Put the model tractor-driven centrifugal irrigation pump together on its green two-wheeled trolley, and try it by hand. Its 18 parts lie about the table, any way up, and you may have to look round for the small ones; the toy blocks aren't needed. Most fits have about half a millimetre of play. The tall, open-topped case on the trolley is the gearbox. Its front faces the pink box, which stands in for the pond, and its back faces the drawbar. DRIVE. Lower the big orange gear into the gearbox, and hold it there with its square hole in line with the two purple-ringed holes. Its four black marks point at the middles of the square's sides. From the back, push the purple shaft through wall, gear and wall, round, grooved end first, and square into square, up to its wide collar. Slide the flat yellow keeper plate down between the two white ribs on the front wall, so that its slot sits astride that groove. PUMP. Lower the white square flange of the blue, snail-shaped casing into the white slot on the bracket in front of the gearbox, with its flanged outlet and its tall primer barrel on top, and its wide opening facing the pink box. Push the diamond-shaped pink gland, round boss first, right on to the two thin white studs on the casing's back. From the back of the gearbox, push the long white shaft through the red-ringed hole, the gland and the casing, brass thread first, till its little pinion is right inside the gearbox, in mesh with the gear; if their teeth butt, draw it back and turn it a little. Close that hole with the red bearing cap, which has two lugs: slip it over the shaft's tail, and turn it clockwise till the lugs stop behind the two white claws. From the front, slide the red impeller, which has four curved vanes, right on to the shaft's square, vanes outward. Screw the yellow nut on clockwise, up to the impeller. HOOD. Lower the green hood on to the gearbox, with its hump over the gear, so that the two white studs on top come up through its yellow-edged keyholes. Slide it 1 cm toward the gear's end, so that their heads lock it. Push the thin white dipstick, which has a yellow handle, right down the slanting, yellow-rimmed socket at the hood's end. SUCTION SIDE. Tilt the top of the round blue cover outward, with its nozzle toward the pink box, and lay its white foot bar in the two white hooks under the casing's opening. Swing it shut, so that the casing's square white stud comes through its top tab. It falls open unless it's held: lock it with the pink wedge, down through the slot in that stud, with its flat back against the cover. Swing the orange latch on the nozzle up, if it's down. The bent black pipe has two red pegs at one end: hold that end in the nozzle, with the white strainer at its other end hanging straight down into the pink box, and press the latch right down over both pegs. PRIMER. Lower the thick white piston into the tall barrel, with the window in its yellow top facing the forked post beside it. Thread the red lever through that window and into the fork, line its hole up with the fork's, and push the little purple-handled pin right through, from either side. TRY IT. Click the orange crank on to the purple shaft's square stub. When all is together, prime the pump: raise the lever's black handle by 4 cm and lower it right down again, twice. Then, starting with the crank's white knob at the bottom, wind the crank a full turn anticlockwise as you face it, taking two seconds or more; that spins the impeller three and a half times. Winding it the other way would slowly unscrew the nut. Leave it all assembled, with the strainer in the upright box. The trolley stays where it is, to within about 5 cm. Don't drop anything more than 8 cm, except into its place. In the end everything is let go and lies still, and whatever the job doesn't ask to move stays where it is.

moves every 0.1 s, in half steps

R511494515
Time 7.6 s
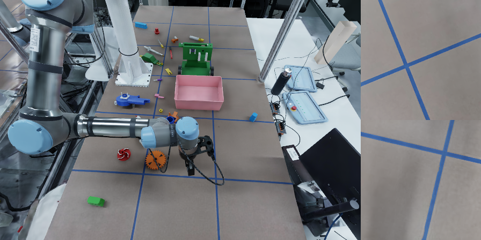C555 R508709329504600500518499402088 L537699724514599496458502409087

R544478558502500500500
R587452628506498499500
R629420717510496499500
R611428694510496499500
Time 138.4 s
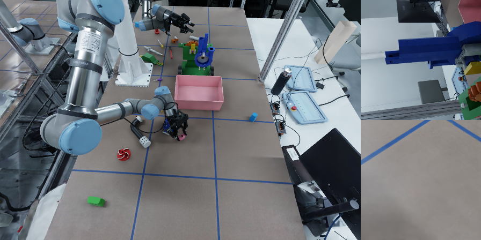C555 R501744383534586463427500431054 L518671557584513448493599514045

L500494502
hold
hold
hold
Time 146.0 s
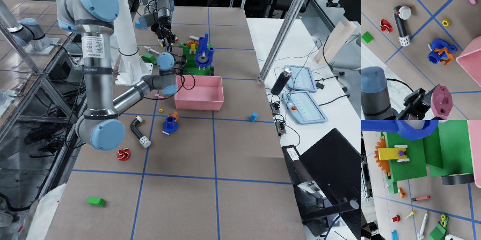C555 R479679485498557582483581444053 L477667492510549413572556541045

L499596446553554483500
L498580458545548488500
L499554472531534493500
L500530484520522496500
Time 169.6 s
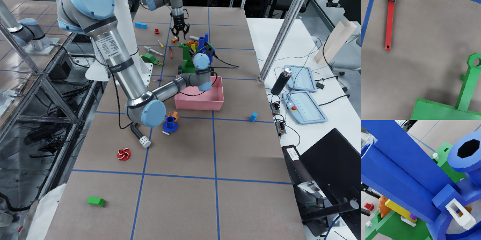C555 R520693509494554584568564463065 L496701568514599493596488526044

L337676576509472485500
L365638563507478487500
L343638577502476484500
L328628589498476480500
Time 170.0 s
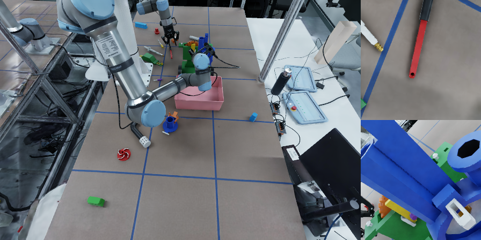C555 R520693509494554584568564463065 L480718576519598497592483534044

L307620603494474476500
L296602614486474475500
L298574616480474476500
L312544613472476477500
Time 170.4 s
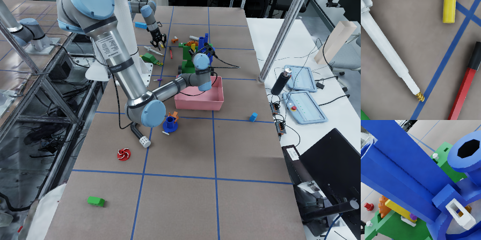C555 R520693509494554584568564463065 L454733590530595497585474546044

L331516603468480479500
L352492591462482484500
L375476576461484488500
L395466562461486492500
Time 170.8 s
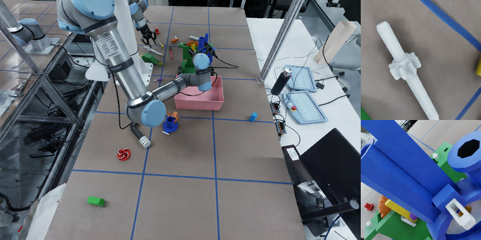C555 R520693509494554584568564463065 L437734601538592488580474555044

L418462548465488495500
L437464534472490497500
L456470522478494498500
L471480513486496499500
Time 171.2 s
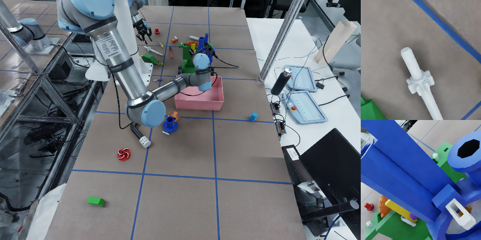C555 R520693509494554584568564463065 L428730607541588477576481562044

L483488508490498499500
L490494503
L494496501
hold
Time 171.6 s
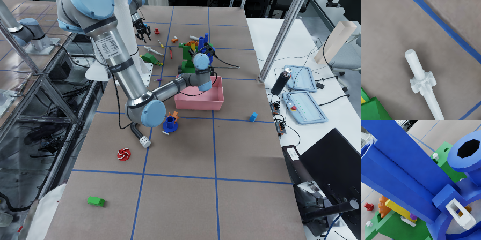C555 R520693509494554584568564463065 L426729608542587475576482563044

hold
hold
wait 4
L497512506503496506500
L486540519504484516500
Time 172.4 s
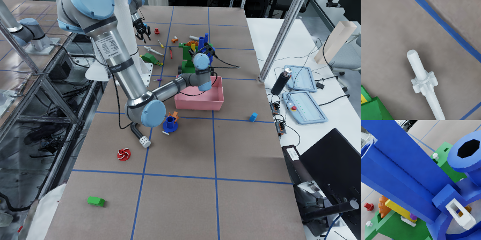C555 R520693509494554584568564463065 L426729608541588475576483563044

L469574535507468531500
L452602549508452545500
L441618554509442555500
L439614552509440555500
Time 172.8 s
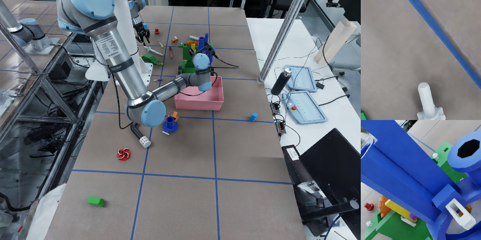C555 R520693509494554584568564463065 L421740613530594484566492575044

L448592541508448545500
L462562526507464531500
L477536514504478520500
L488518505501488510500
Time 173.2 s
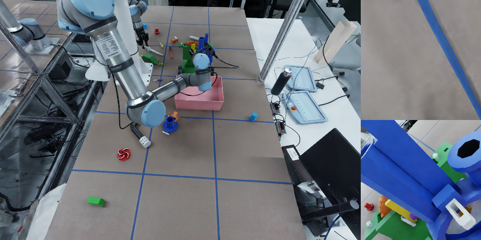C555 R520693509494554584568564463065 L416749617517598491553499585044

L496508500501494506500
L498504500
hold
hold
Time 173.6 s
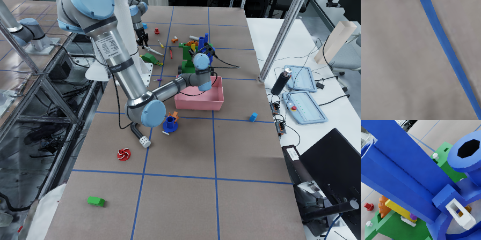C555 R520693509494554584568564463065 L415749618515598491551500586044

hold
hold
hold
L500498500500500498460
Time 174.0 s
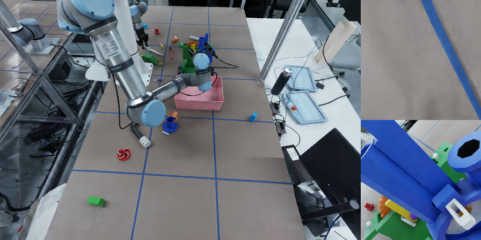C555 R520693509494554584568564463065 L415749618515598491551500586044

L500498500500500498460
L500500500500500498460
hold
L500500500500500500462
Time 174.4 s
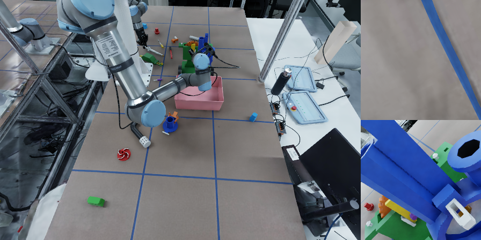C555 R520693509494554584568564463065 L415749618516598491551500586019

L500498500500500500476
L500500500500500500485
L500500500500500500486
L500488500500500500486
L500476500
L500464500
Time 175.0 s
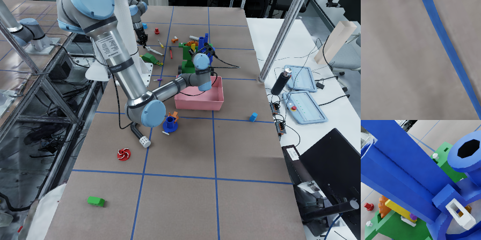C555 R520693509494554584568564463065 L415749617516598491551500586014

L502458502
L502454502
L502464502
L500476502
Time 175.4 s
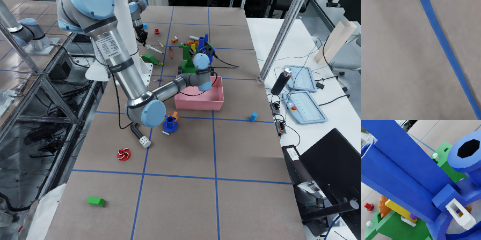C555 R520693509494554584568564463065 L415744617516598491551500586014

L500486502
L500494502
hold
hold
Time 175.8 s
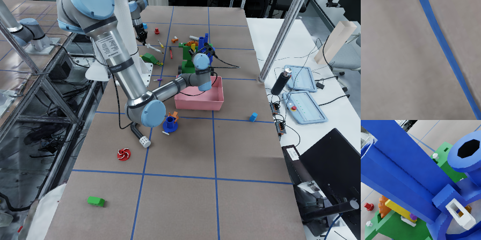C555 R520693509494554584568564463065 L415742617516598491551500586014

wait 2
R494500505500502498500
R475498512503510492500
R450492519505520485500
R425484517504528478500
R408470509503534474500
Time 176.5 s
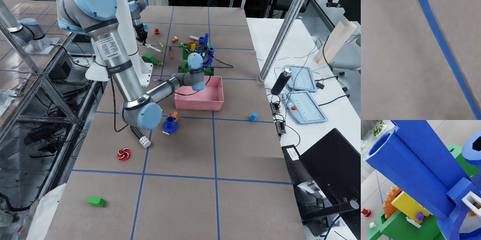C555 R515692511503553585568561460065 L415742618516598491551500586014

R409460499501534472500
R425460491500530476500
R449468489500520482500
R469480491499512490500
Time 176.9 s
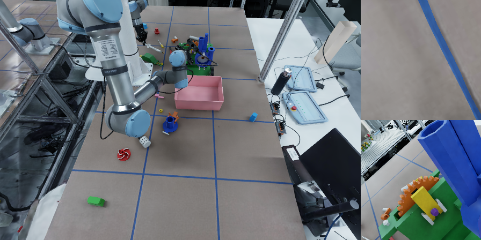C555 R507689511518551584569555452065 L415742618516598491551500586014

R483488494499506494500
R492496497
R496498498
hold
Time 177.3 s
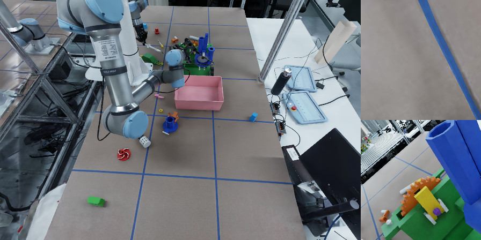C555 R505687510521551584569553451065 L415742618516598491551500586014

hold
R505500514498502498500
R517500549495506492500
R529498594488512483500
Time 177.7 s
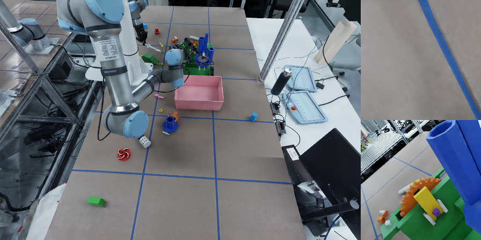C555 R505687512523551583569551449065 L415742618516598491551500586014

R537494631484516475500
R536490643479518472500
R528490624481514474500
R518490587486510481500
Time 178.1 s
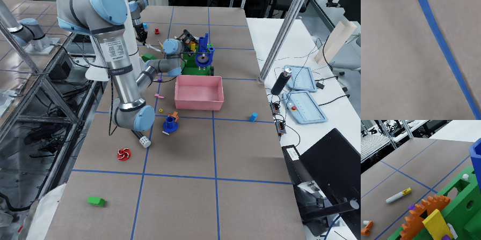C555 R509687527534554577570540441065 L415742618516598491551500586014

R509492553491506489500
R505494530495502494500
R504496516
R503498510
